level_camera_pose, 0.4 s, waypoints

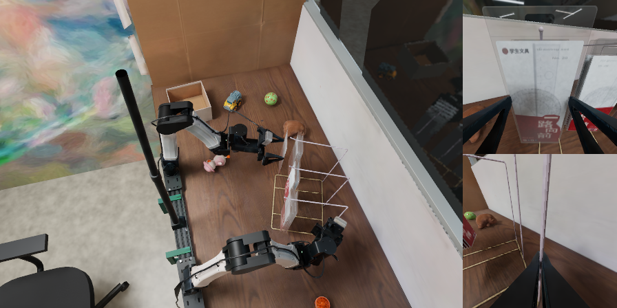R 384 1092 388, 60 16 78, 79 1 -61, 3. L 195 1022 653, 99 3 -12, -12 -1 -99, 82. Camera 1240, 0 85 52, 100 0 0
R596773347560516578579501439003 L549756413599503488488499401082

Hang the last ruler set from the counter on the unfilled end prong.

R596773347560516578579502439000 L550756413599503488488500401071
